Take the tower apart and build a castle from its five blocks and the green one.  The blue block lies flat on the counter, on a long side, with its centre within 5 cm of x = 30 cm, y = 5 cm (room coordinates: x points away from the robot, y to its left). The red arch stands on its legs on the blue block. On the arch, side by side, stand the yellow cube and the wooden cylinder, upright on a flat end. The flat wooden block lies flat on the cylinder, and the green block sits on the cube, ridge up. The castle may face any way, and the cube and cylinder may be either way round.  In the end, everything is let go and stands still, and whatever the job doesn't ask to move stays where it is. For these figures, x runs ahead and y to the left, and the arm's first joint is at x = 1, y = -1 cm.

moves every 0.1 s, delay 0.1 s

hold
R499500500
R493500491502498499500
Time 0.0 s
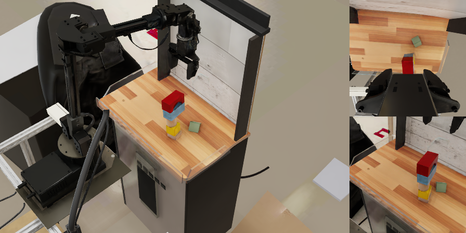C548 R509702465496600493428502569056

R488500484504496498500
R487501480506496496500
R487504480507497496500
R492512488504498498500
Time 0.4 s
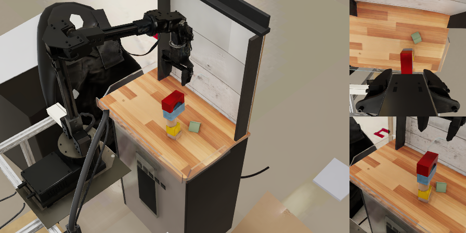C548 R504704459500600497424501565056

R498519496
R500522500
R499522500
R499516501
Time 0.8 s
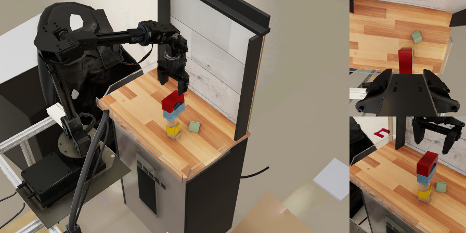C548 R503711457503600500424502565056

R499511501
R500506501
R500503501
R500503501
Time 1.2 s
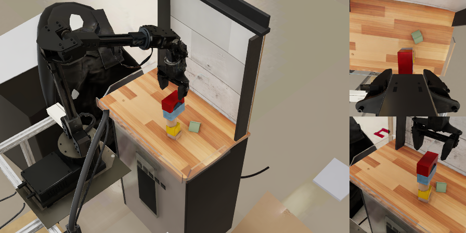C548 R503713457502600499424502565056

R500503501
R500502501
R500502501
hold
hold
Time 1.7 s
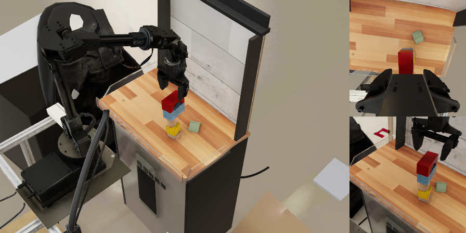C548 R503713458501600499424501565056

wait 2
R500506499
R500512499
R499518499
R499520498
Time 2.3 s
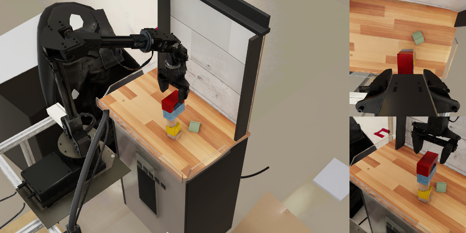C548 R503717458502600500424501565056

R499515499
R499509500
R499505500500501500464
R499503500500500500464
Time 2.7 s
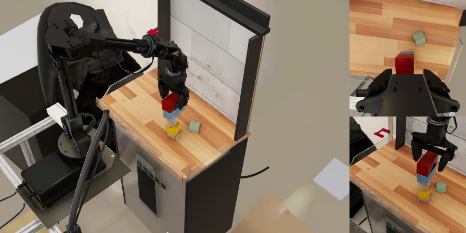C548 R503722457502600500424501565043

R500500500500500500477
R500500500500500500491
R499492500500500500491
R499484501500500500491
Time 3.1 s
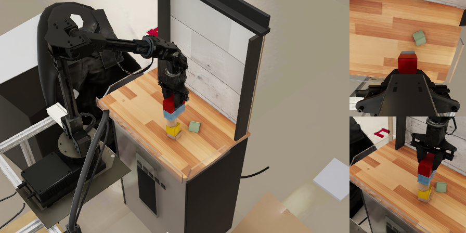C548 R503722457502600500424501565029

R490483509
R482483517500498500490
R468495531501495499490
R458508541501494499490
